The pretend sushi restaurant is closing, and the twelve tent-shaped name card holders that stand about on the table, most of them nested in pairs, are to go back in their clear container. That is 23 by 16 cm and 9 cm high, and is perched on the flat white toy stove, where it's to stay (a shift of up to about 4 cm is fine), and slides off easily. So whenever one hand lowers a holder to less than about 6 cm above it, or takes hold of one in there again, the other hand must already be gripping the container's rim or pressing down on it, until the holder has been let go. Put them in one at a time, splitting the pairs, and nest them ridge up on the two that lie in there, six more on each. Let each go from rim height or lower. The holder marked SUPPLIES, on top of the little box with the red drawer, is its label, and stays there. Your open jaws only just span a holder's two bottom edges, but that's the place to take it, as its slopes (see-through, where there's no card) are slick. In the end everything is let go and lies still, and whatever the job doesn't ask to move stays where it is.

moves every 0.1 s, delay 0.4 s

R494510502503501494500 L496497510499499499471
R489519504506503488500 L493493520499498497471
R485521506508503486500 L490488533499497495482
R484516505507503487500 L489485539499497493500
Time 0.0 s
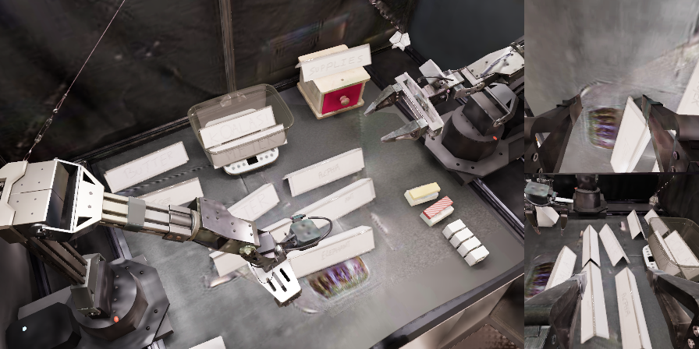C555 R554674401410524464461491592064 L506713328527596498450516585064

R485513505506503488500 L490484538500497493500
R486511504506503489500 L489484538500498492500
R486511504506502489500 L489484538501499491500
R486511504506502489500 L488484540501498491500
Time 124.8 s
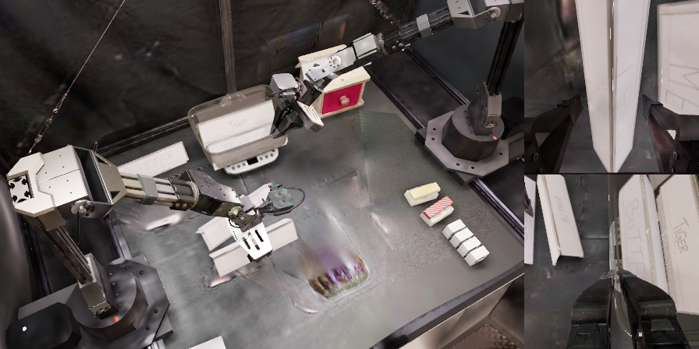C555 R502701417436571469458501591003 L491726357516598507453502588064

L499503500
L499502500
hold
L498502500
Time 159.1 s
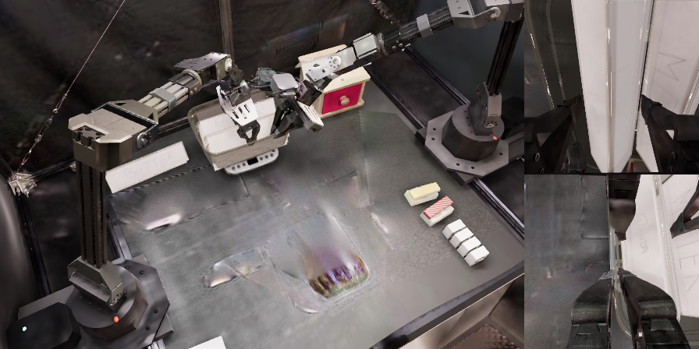C555 R502701417436571469458501591003 L485706423520598496458512590062

L501494501
L501496500
L501498500
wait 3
L501499501500500500514
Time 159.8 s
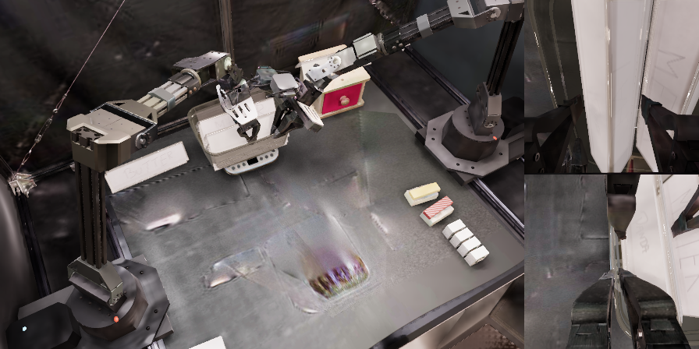C555 R502701417436571469458501591003 L485705423521598497458512590062

L501500500
hold
hold
hold
hold
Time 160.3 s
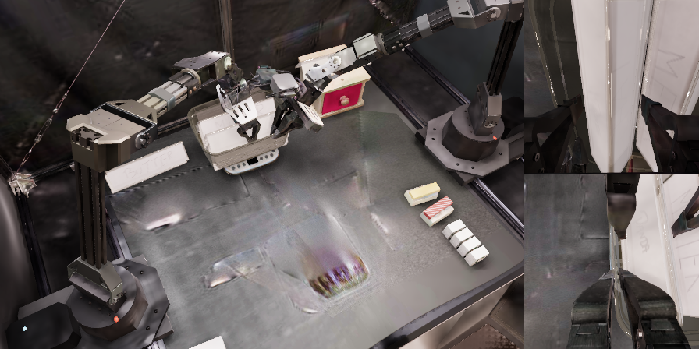C555 R502701417436571469458501591003 L485705423521598497458512590063

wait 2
L496489502
L492477503
L476465504
L460459504501499501500
L449470504502497501500
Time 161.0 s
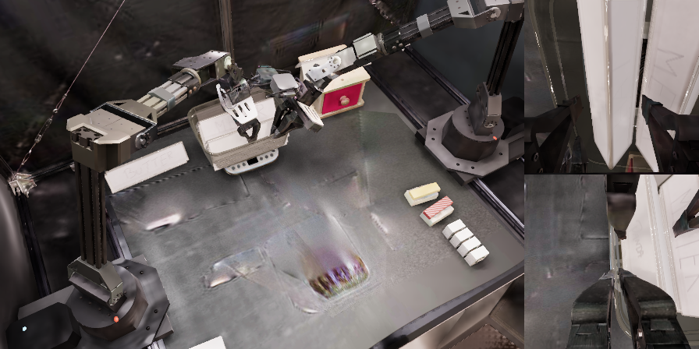C555 R502701417436571469458501591003 L486704423521598496458512590063

L446484502503496501500
L447496496501497502500
L461502496
L462507494500498502500
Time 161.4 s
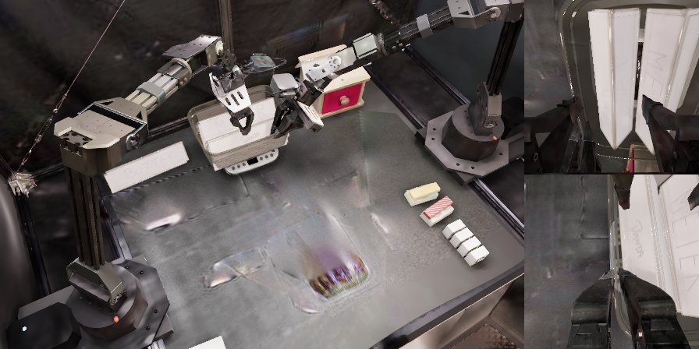C555 R502701417436571469458501591003 L480693422521598496459512591064

L458511491
L451512491501498502500
L459511495500497502500
L460514494500497502500
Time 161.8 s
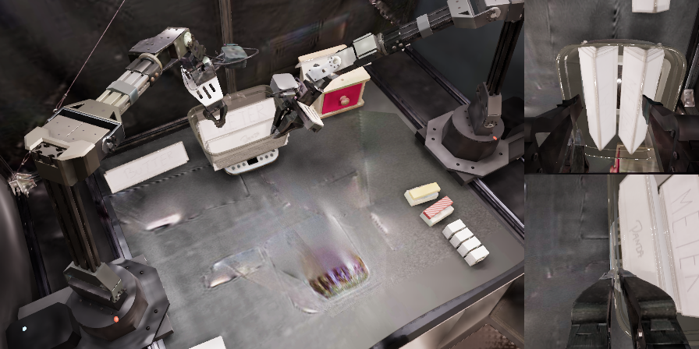C555 R502701417436571469458501591003 L466689421521598500457509590064

L459518492500498503500
L452519491500497503500
L461516494500497502500
L462519493499497502500
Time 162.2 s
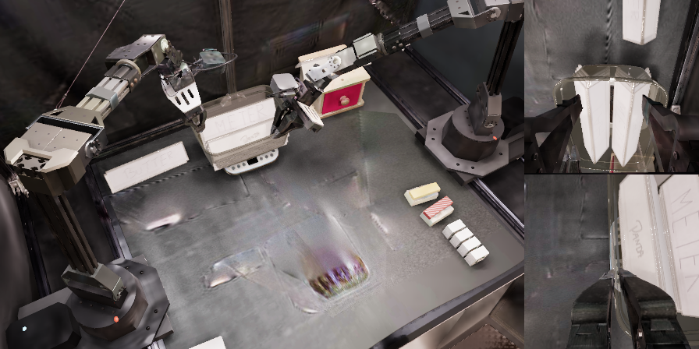C555 R502701417436571469458501591003 L455690419521598502456507590064

L461523491499498502500
L455525490
L463521493499497502500
L467523493499497502500
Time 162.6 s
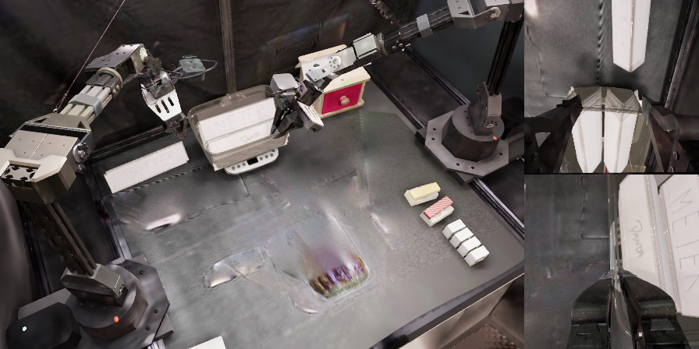C555 R502701417436571469458501591003 L444693417519598505454504589064

L472527491
L471528491
L472526492498498501500
L477524492498498501500
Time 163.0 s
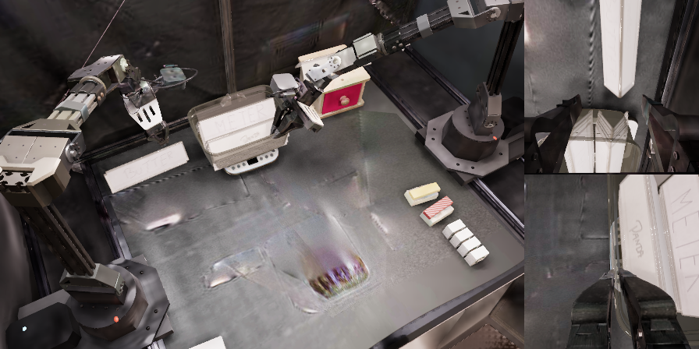C555 R502701417436571469458501591003 L434698416518598507453502588064

L483524492497498501500
L487523492497499500500
L489524492496499500500
L489523492496499500500
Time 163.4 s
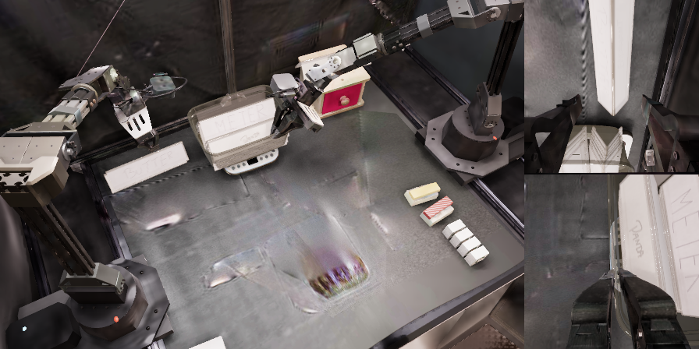C555 R502701417436571469458501591003 L426703415517598510452500588064

L490523492496499501500
L490522492496499501500
L490523492495499501500
L490520492495499500500
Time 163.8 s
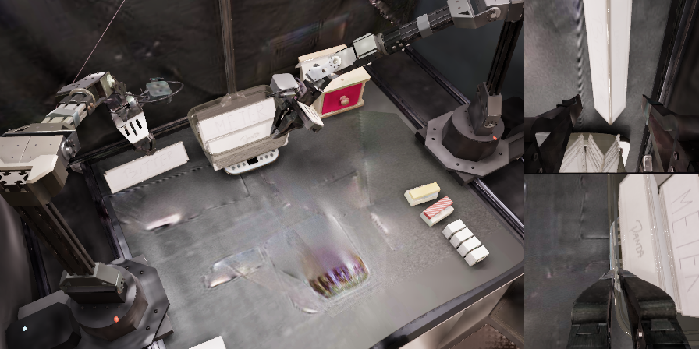C555 R502701417436571469458501591003 L425706415517598511452499588064

L490518492496499500500
L491516492496499500500
L492515491496499501500
L492515491495499501500
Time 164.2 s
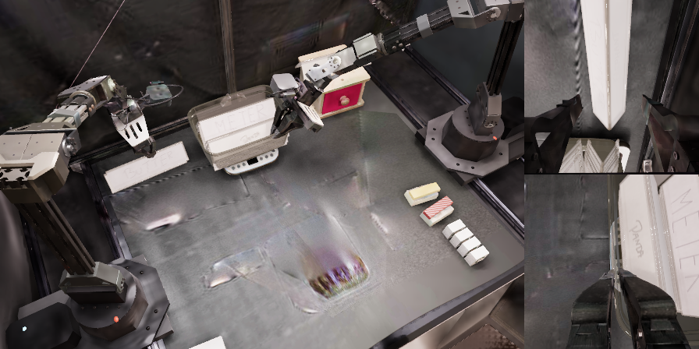C555 R502701417436571469458501591003 L424708415517598511452499588064

L493515491495499501500
L494510494497499500500
L496507495
L498504497
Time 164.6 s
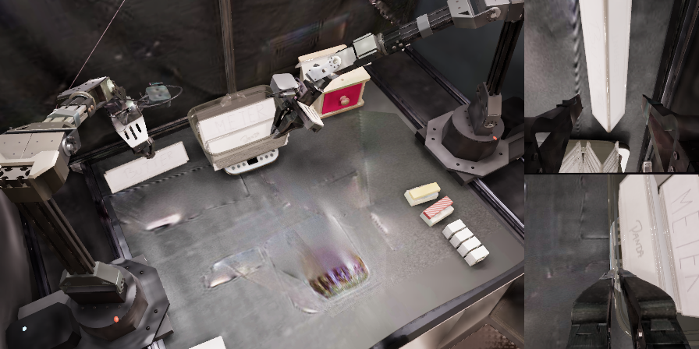C555 R502701417436571469458501591003 L424709415517598511452499588064

hold
hold
hold
L500508500
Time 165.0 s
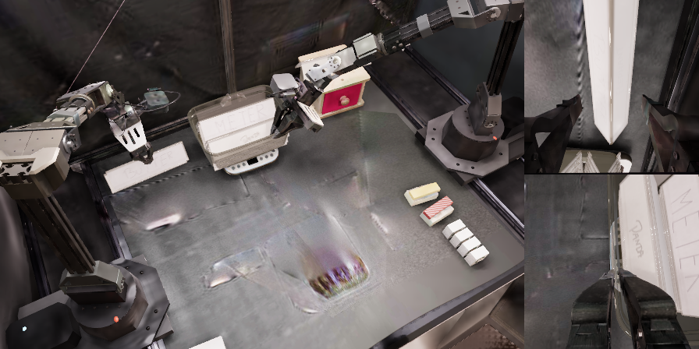C555 R502701417436571469458501591003 L422712413516598507451502587064

L500517500
L501522500
L500521500
L500518500
L500514501
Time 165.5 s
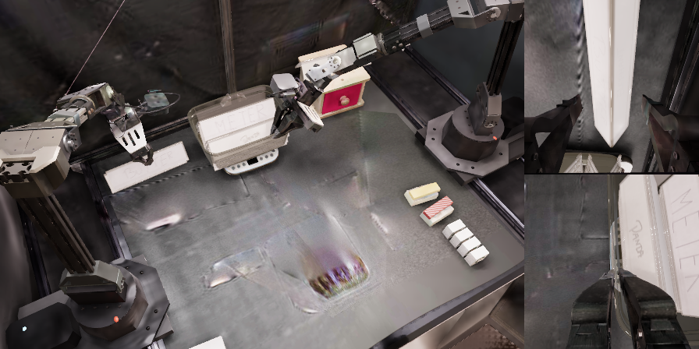C555 R502701417436571469458501591003 L422715413517598507451502587064

L501511501
L501507500
L500506500
L500506499
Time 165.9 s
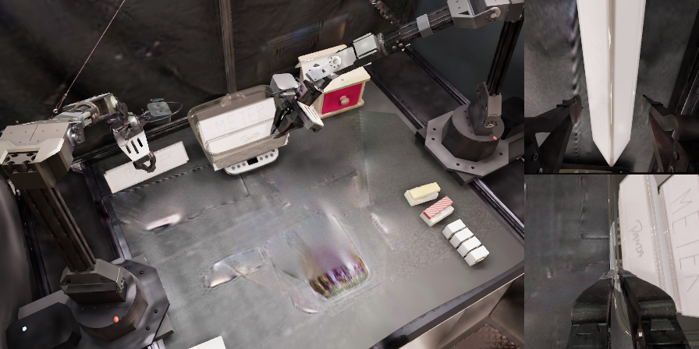C555 R502701417436571469458501591003 L422721413517598507451502587064

L500507499
L500508499
L500507500
L500504500
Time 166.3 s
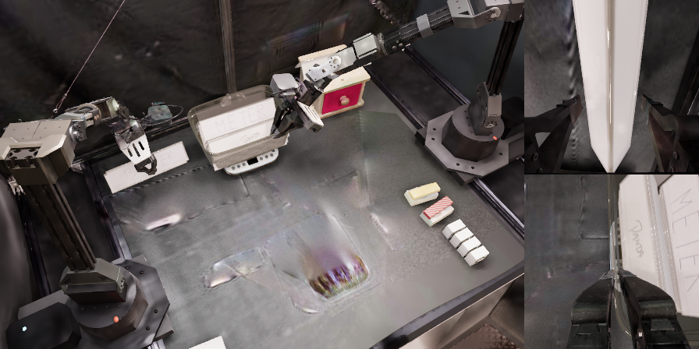C555 R502701417436571469458501591003 L422724413517598508451502587064

hold
hold
hold
L500500500500500500460
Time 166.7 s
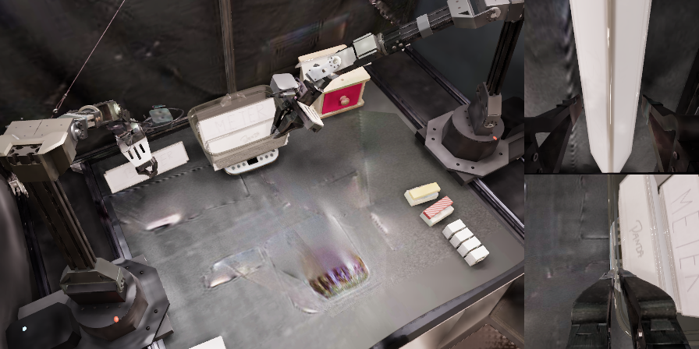C555 R502701417436571469458501591003 L422726413517598508451502587064

L500500500500500500460
L500500499500500500460
L500500500500500500460
L500500499500500500460
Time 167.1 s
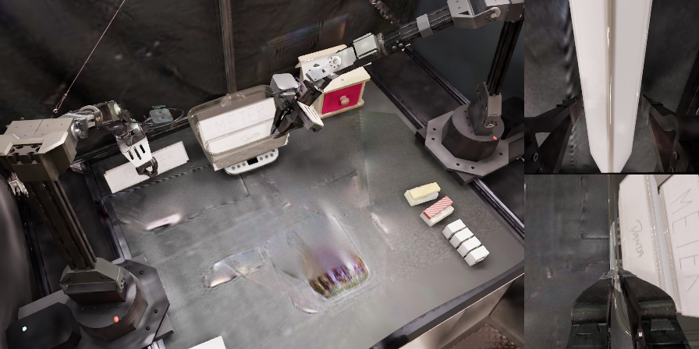C555 R502701417436571469458501591003 L422727413517598508451502587063

L500495500
L500490499
L500478500
L500466502
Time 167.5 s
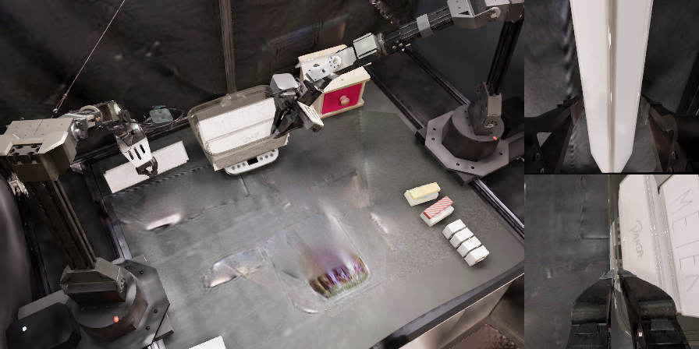C555 R502701417436571469458501591003 L422727413517598508451502587062

L499458505
L500453508
L500465508503499501490
L500479508
L500488508
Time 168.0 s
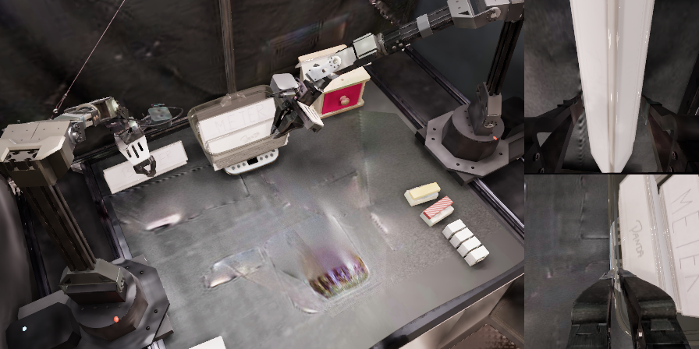C555 R502701417436571469458501591003 L422720411517598505452504587062

L501489508503500500490
L501489508503500500490
L501489508503499500490
L501492507
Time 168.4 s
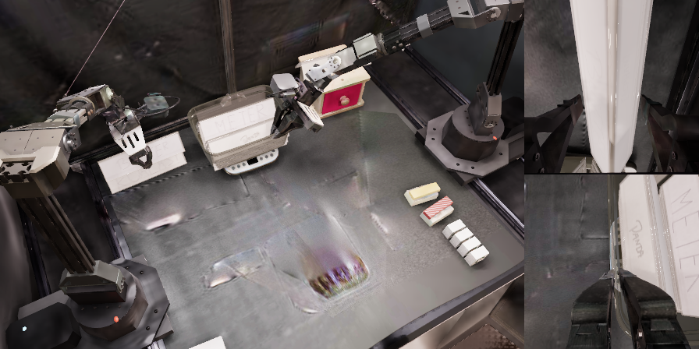C555 R502701417436571469458501591003 L422714411516599504451504587062

L501495504
L502497502
L501498501
hold
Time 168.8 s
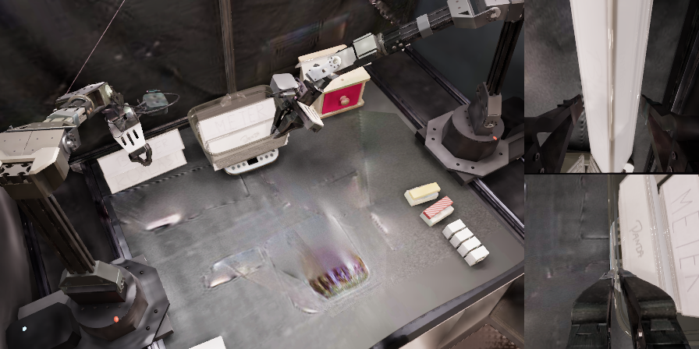C555 R502701417436571469458501591003 L422712412516598506451503587062

hold
hold
L500491500
L500481500
